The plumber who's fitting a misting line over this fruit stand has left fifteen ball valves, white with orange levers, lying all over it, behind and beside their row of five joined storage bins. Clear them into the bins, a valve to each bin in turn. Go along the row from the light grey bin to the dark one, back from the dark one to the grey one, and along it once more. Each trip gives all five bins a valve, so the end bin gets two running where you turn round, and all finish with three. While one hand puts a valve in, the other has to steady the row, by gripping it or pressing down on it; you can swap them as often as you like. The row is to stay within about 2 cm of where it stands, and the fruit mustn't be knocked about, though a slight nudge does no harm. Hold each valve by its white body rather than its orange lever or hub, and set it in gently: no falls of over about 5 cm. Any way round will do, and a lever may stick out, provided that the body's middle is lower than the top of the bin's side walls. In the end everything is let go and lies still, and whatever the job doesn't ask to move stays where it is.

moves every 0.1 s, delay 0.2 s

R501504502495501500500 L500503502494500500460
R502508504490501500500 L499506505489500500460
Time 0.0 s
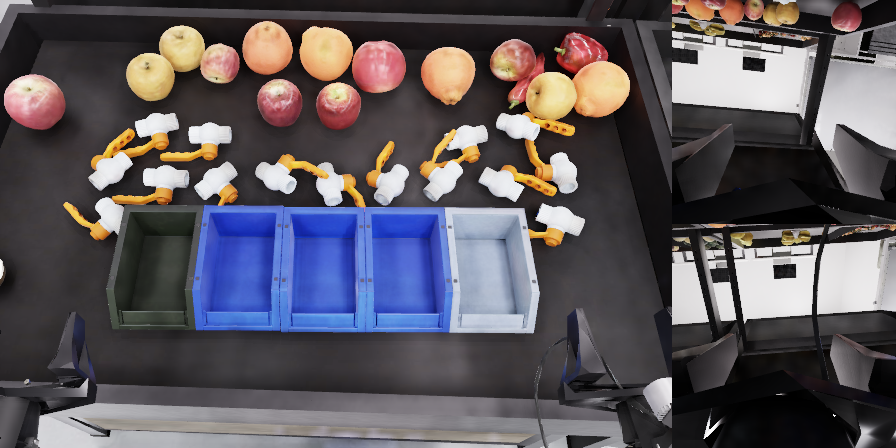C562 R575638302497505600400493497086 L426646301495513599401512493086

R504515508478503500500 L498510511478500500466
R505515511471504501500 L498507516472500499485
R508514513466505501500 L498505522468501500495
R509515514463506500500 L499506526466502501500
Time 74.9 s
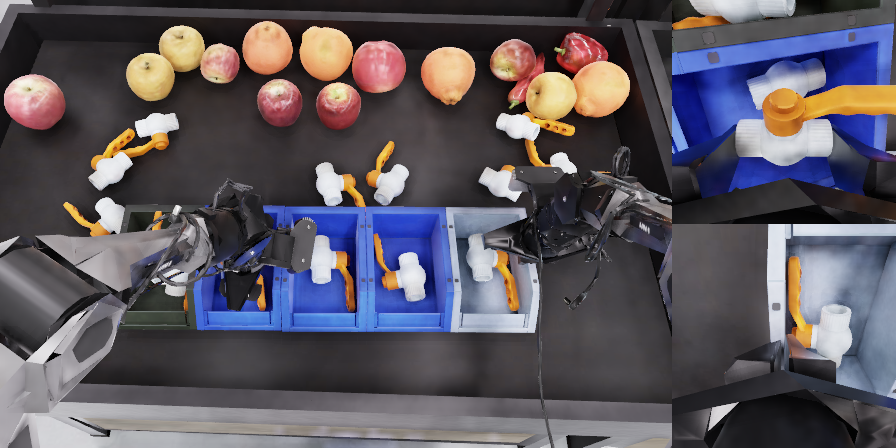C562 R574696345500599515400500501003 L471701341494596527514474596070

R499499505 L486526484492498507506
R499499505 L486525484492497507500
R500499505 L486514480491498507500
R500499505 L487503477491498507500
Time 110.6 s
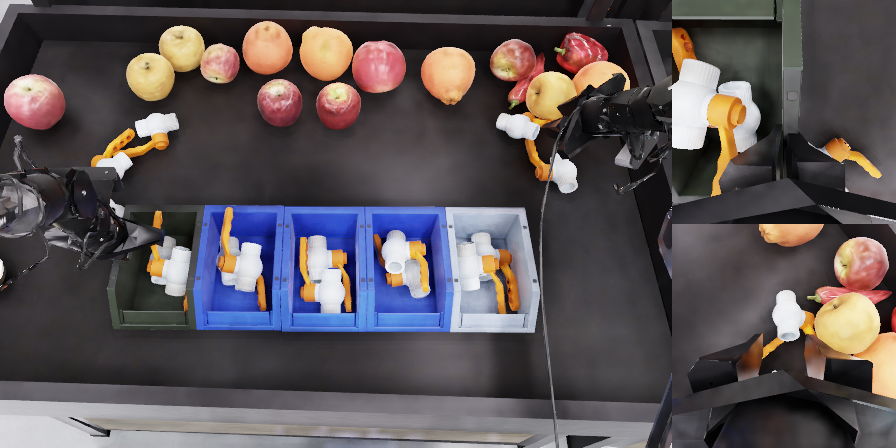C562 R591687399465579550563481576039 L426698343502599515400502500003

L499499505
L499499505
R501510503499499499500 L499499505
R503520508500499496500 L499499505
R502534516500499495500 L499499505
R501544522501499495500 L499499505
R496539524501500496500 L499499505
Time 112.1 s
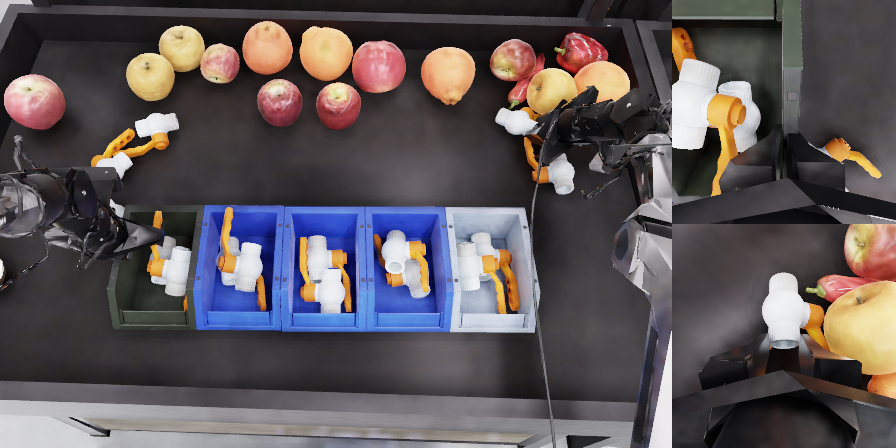C562 R591705409467580550561478576028 L426698343502599515400502500003

R501470506503501499490 L499499505
R499452502 L499499505
R496435499503501499490 L499499505
R494434498504501499490 L499498505
R493443497504500499490 L499499505
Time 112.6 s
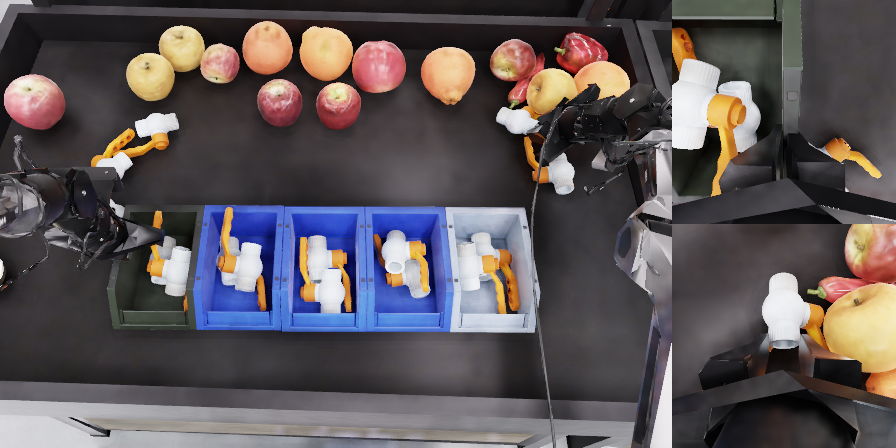C562 R590698408467581548561480576028 L426698343502599515400502500003

R495465498503500499490 L499499505
R495480500 L499499505
R496488503 L499498505
R497489504 L499499505
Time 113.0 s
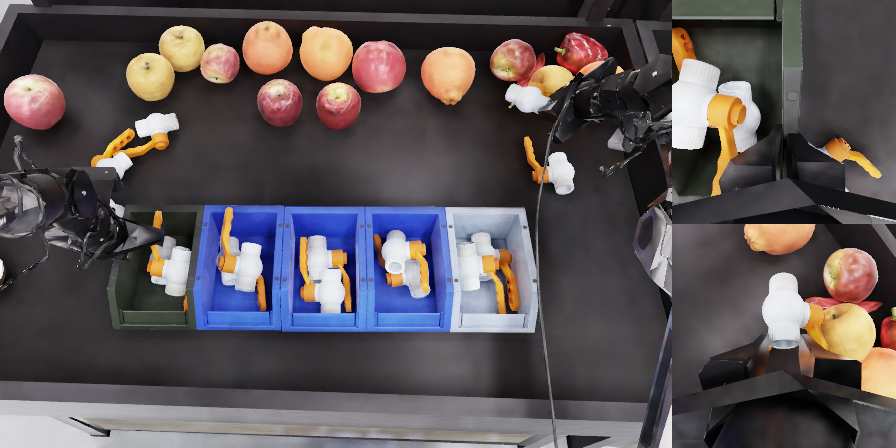C562 R590686406467580550562479576028 L426698343502599515400502500003

R497488505 L499499505
R497487505503501498490 L499498505
R497487505503501498490 L499499505
R497487505503501499490 L499499505
R498486506503501499490 L499499505
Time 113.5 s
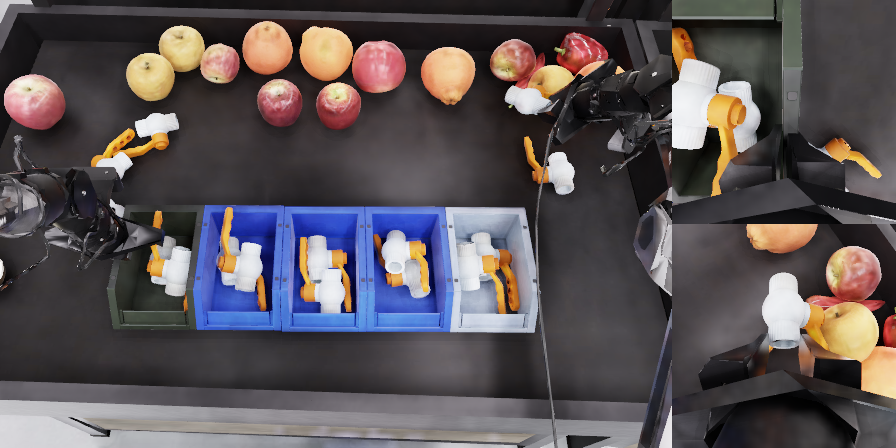C562 R589687406467581549561479576028 L426698343502599515400502500003

R498486506504501499490 L499499505
R498485507504500499490 L499499505
R498485507504500498490 L499499505
R498485507504500498490 L499498505
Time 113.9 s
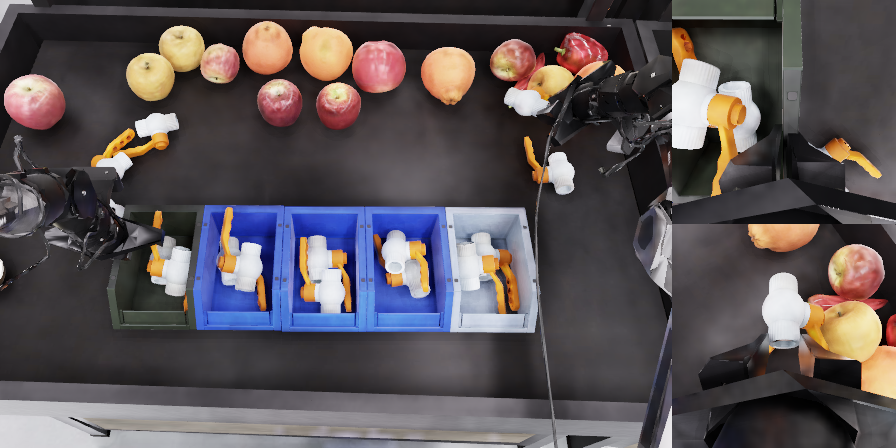C562 R589687405467581548562480576028 L426698343502599515400502500003

R498486506504500498490 L499499505
R498486506504500499490 L499499505
R498486506504500499490 L499499505
R498486507504500498490 L499499505
R498486506504500498490 L499498505
R498486506504501499490 L499499505
R498486507504500499490 L499499505
R498486507504500498490 L499499505
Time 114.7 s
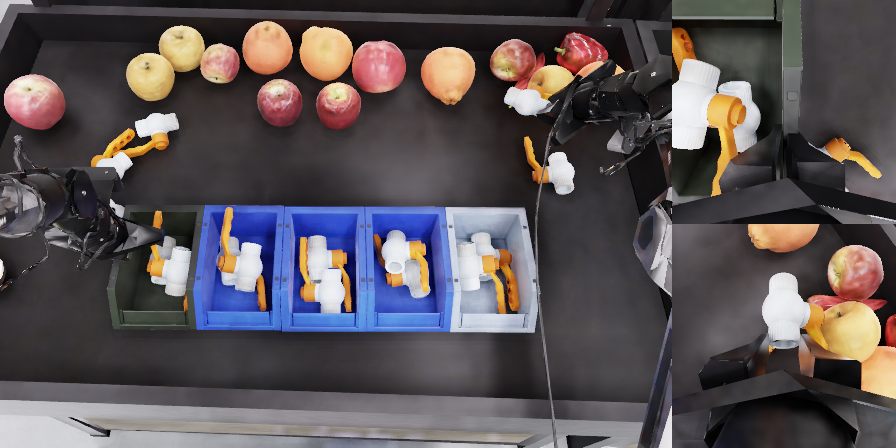C562 R589687405467581548562480576028 L426698343502599515400502500003

R498485507504500498490 L499499505
R498486507504500499490 L499499505
R498486507504501499490 L499499505
R498486507504501499490 L499499505
R498487507504501499490 L499498505
R498487507504500499490 L499499505
R498487507504500499490 L499499505
R498486507504501499490 L499499505
R498486507504500499490 L499498505
R495485498504497496490 L499499505
R492484490504493494490 L499499505
R485479471507480487490 L499499505
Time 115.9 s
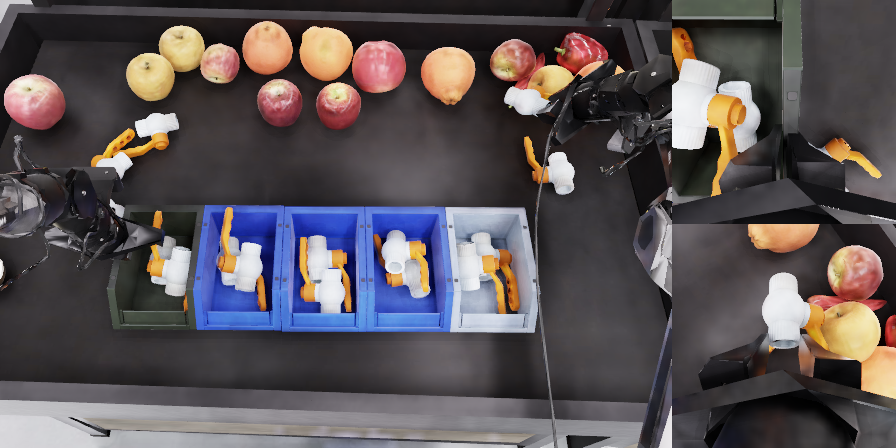C562 R589687405467582548561480577028 L426698343502599515400502500003

R479474458510468481490 L499499505
R476474450512457477490 L499499505
R475477448512450476490 L499499505
R477483448513447477490 L499499505
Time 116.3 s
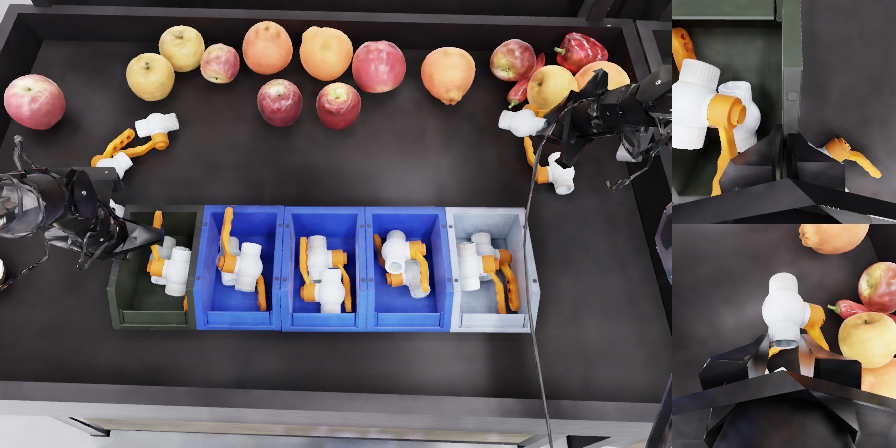C562 R584682390466585540531470590028 L426698343502599515400502500003

R478488447512445478490 L499498505
R478493446512444480490 L499499505
R477496444511443481490 L499499505
R476500441511442484490 L499498505
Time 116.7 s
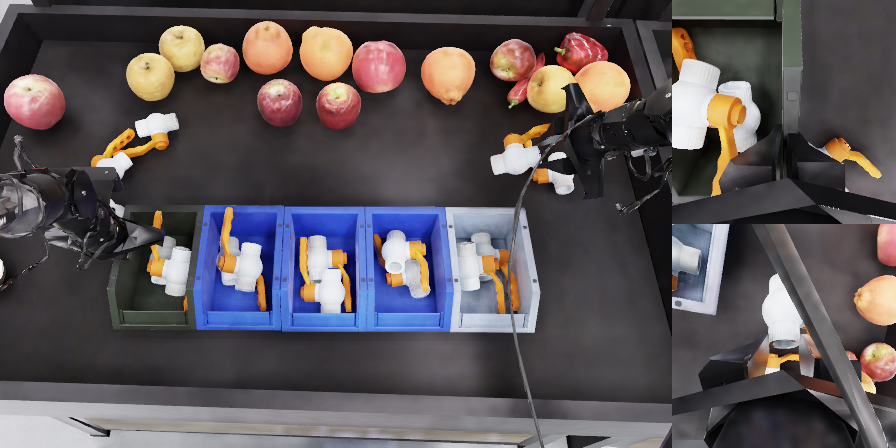C562 R578676373464588531467457584028 L426698343502599515400502500003

R475503437510442486490 L499499505
R473509431509445489490 L499499505
R472514427508448491490 L499498505
R476528438504463495490 L499499505
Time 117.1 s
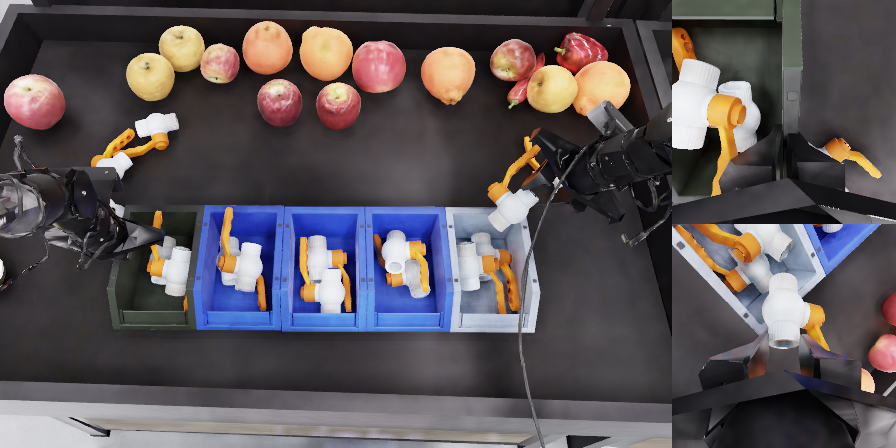C562 R571674354462590521420457541028 L426698343502599515400502500003

R481540452501478497490 L499499505
R488544474499490499490 L499499505
R492541487498496500490 L499499505
R494534493497497501490 L499499505
